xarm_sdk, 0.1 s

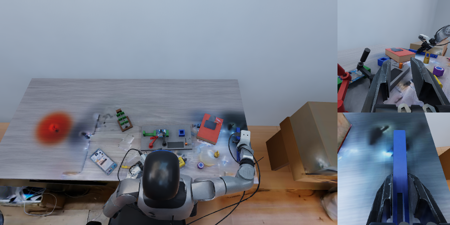R 310 -406 15, 71 -9 -70, -13 -99 -1, 18. L 204 30 109, 58 -79 20, -81 -59 4, 26. Camera -99 -28 1049, 50 3 -87, 2 -100 -2
right.set_servo_cartesian([310.3, -405.8, 14.8, -179.2, -45.3, -8.1])
right.set_gripper_position(189)
left.set_servo_cartesian([203.6, 29.9, 108.6, 11.4, -78.2, 115.0])
left.set_gripper_position(273)

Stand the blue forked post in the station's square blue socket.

right.set_servo_cartesian([309.9, -404.9, 39.0, -178.8, -45.4, -8.6])
right.set_gripper_position(0)
left.set_servo_cartesian([203.7, 29.8, 108.5, 11.3, -78.2, 115.1])
left.set_gripper_position(282)
